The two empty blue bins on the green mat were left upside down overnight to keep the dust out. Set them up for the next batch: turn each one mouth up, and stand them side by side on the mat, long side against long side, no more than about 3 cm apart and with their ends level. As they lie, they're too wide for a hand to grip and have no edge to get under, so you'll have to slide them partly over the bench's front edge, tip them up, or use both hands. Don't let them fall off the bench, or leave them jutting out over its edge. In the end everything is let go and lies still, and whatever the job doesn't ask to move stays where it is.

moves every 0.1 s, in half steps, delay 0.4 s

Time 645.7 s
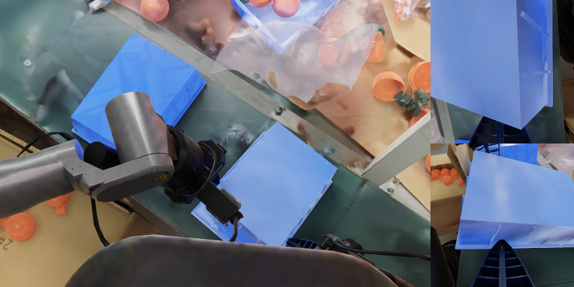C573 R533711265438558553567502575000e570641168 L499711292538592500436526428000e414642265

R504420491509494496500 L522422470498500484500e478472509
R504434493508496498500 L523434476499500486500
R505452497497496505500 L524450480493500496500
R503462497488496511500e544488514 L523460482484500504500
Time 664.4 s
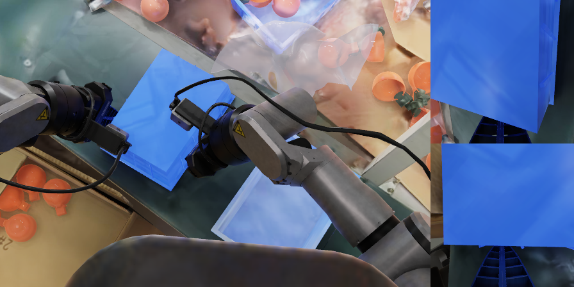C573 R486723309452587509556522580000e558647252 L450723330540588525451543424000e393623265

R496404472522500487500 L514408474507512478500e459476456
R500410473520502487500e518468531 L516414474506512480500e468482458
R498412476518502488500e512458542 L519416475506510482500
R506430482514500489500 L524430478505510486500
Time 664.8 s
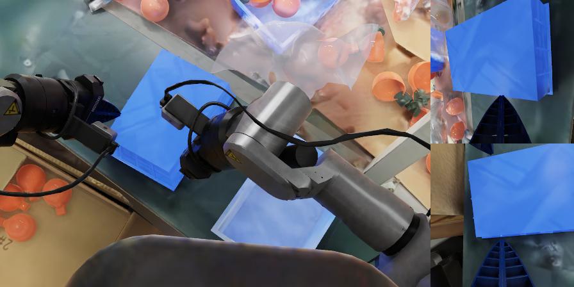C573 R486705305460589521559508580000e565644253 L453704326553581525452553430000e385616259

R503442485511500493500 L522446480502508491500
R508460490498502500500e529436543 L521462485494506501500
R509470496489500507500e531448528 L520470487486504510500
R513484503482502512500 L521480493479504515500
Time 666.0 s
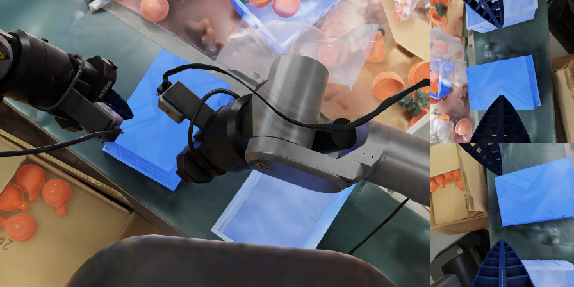C573 R487683296452587510560524576000e578627263 L464684315549587496442530424000e390608268

R510520516485504508500 L515512505486500510500
R507512519493502506500 L517510510491500506500
R508508525497502503500 L521506518
R511506530497502503500 L523504519499500502500
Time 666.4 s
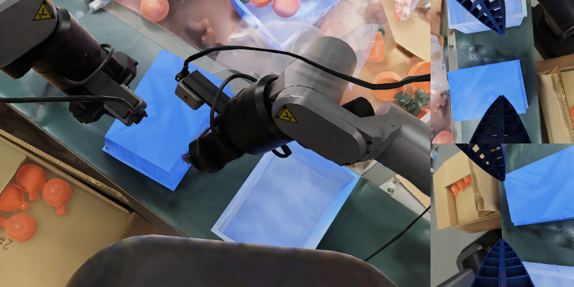C573 R488686297442581496557545569000e579628261 L467686315537591480439508421000e402609277

R506502523 L515504513e528488516
R506502523500502498500 L518504514e521486511
R506502523503500497500e495482514 L515506519504500499500
R509504529505500497500e495480515 L523506521507500494500
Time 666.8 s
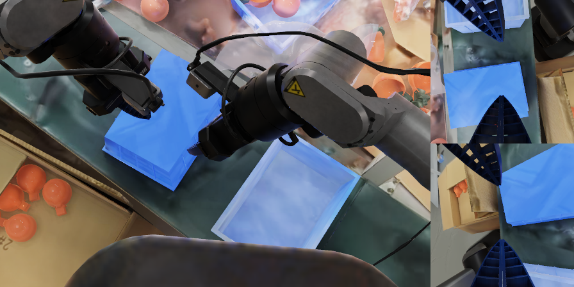C573 R490688302439579493556549567000e578627262 L471688317535591476439502421000e410610282

R515506527505500495500 L519504518507500494500
R513506528506500492500 L519506518509500494500
R510506526508498492500 L519508518510500491500
R507506521508498492500 L520508514510500491500e493498497
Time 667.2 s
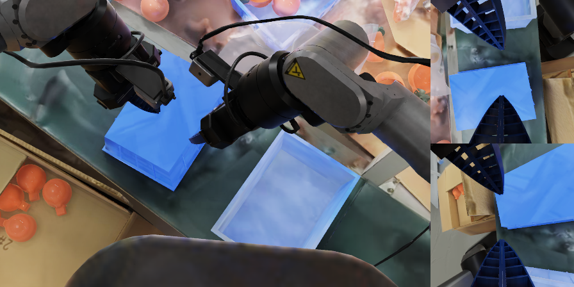C573 R491688306440580494557547567000e576626264 L475689321536591478438505421000e414610284

R507506521508500492500 L519506510510500491500e493498497
R502504516505500495500 L510504506507500496500
R499506515505500497500 L510506506505500497500
R501508514505500495500 L512508507507500494500
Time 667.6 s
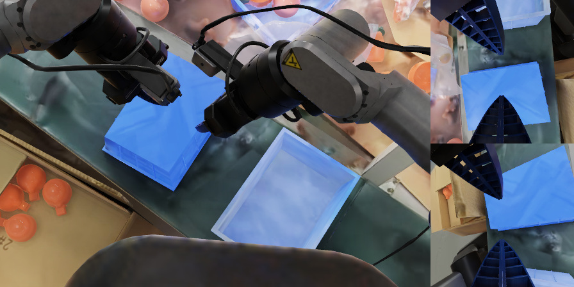C573 R493689311444583498559541570000e575624266 L478690324540590483439512422000e414610284

R501510512505500495500 L514510505507500494500
R499508515 L511508504505500495500
R499508513503500497500 L510506506505500497500
R499506513505500497500 L509506504505500497500
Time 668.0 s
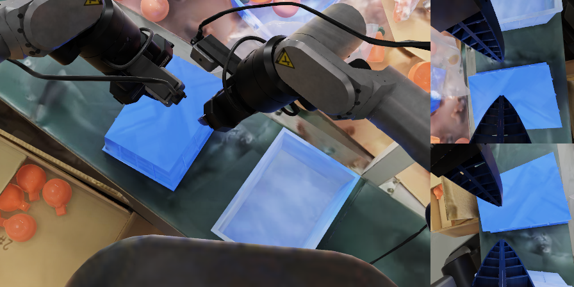C573 R494691315448585502560535572000e573623267 L481691326544589489440520423000e413611283

R498506511 L511506502505500495500
R496504509503500497500 L509506502
R496504511 L507504503503500497500
R494502508 L507502503
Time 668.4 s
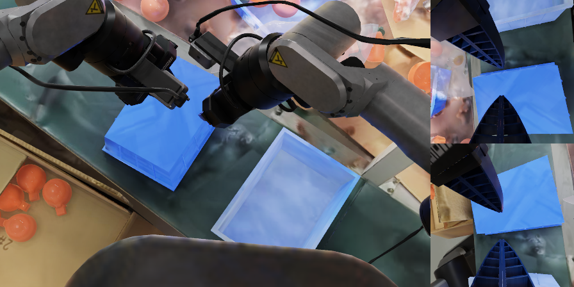C573 R494692318450587505561531573000e572622268 L484692327546588492440525424000e413612283

R496504507501500498500 L506504501
R496504507 L508504500501500498500
R498504509 L509504502
R502506508501500498500 L508504500503500497500
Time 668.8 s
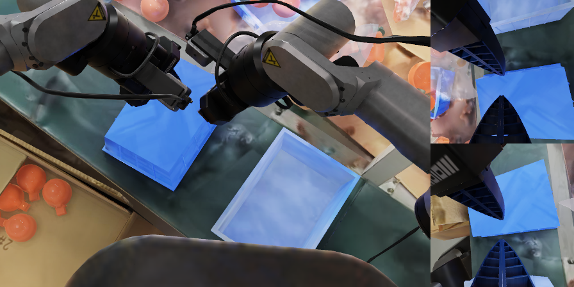C573 R493693320452587506562529573000e570622269 L485693328548587494441527424000e413613282

R501506506 L509504502
R501506504501500498500 L506506501503500497500
R503504503 L507506503
R503504503504500499500 L508504500
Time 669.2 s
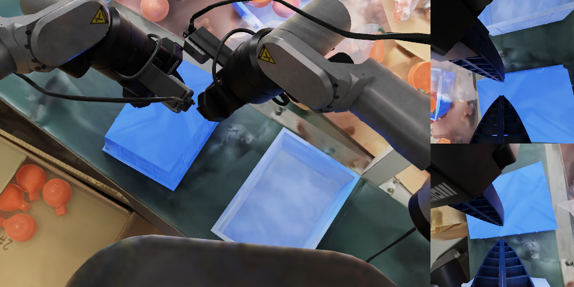C573 R493693322453588507562527574000e568622270 L487694328549587495441529425000e413614282

R503506505 L509504502503500497500
R504506501 L507502503
R504504501 L503502497
hold
